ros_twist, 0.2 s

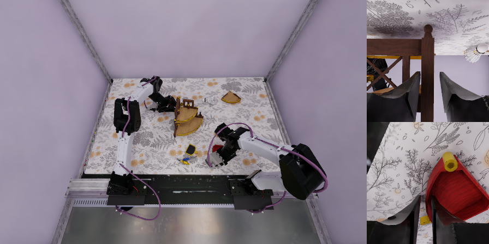R 149 -193 21, -16 20 -97, 82 58 -2, 17. L 432 66 77, -13 -61 -78, 98 -20 -1, 29. Camera -121 10 858, 51 2 -86, 1 -100 -2

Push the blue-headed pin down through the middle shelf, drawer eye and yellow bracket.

right_twist: {linear: {x: 0.000, y: 0.000, z: 0.000}, angular: {x: 0.00, y: 0.00, z: 0.00}}
right_gripper: {position: 0.017}
left_twist: {linear: {x: 0.002, y: 0.000, z: 0.000}, angular: {x: 0.00, y: 0.00, z: 0.00}}
left_gripper: {position: 0.029}
